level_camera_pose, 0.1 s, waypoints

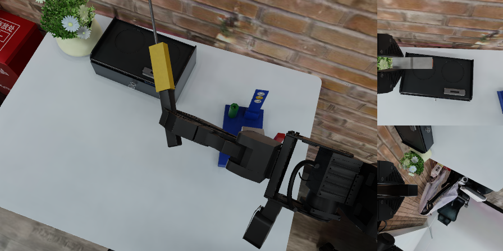R -28 475 206, -84 22 49, -43 -83 -36, 18. L -199 490 511, 18 96 20, -28 24 -93, 19. Camera 771, 0 93 38, 100 0 0
R493619302416522549457417464018 L450623378518596520472524407019

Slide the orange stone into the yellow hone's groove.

R493619302416522549457417464000 L458607378529591530432542440000
